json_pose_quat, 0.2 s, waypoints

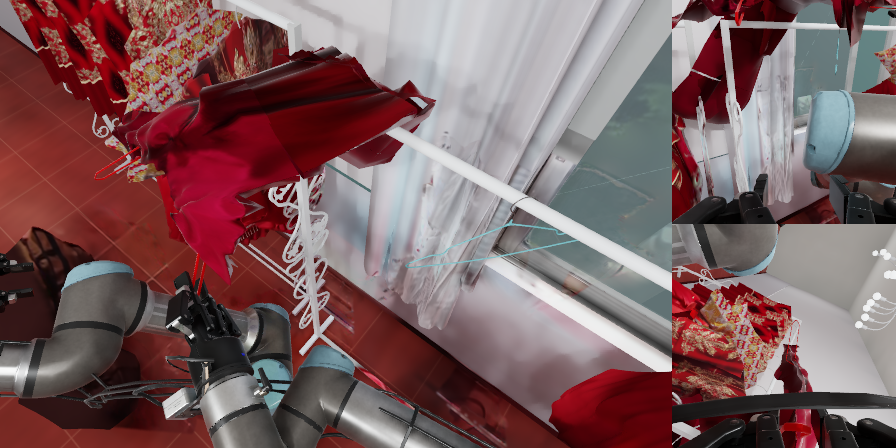R 13 324 1769, 55 83 -6, -31 28 91, 29. L -91 705 1598, 70 -60 -38, -65 -76 0, 54. Camera -127 -2 2360, 48 26 -83, 48 -88 0
{"right": {"position": [0.013, 0.324, 1.769], "rotation": [0.331, 0.061, 0.727, 0.599], "gripper": 0.029}, "left": {"position": [-0.091, 0.705, 1.598], "rotation": [0.195, 0.778, -0.287, 0.524], "gripper": 0.054}}

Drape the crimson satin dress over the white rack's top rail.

{"right": {"position": [0.014, 0.318, 1.747], "rotation": [0.351, 0.049, 0.722, 0.594], "gripper": 0.000}, "left": {"rotation": [0.195, 0.777, -0.287, 0.524]}}
